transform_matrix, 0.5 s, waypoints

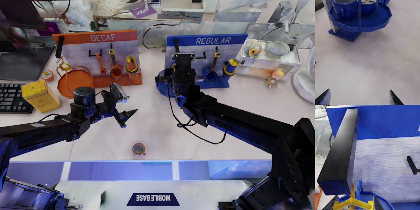R 455 -83 185, 95 7 -29, 6 -100 -5, 33. L 345 86 94, 49 -76 -42, -84 -54 0, 62. Camera 0 -5 716, 48 -2 -88, 1 -100 2
right matrix: 0.290 0.064 0.955 0.455 -0.026 -0.997 0.075 -0.083 0.957 -0.047 -0.287 0.185; gripper: 0.033
left matrix: 0.227 -0.841 0.492 0.345 -0.354 -0.542 -0.762 0.086 0.907 -0.001 -0.420 0.094; gripper: 0.062

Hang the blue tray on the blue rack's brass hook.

right matrix: 0.287 0.067 0.956 0.455 -0.027 -0.997 0.078 -0.082 0.957 -0.048 -0.285 0.185; gripper: 0.055
left matrix: 0.224 -0.840 0.494 0.345 -0.352 -0.543 -0.762 0.086 0.909 -0.003 -0.418 0.095; gripper: 0.063
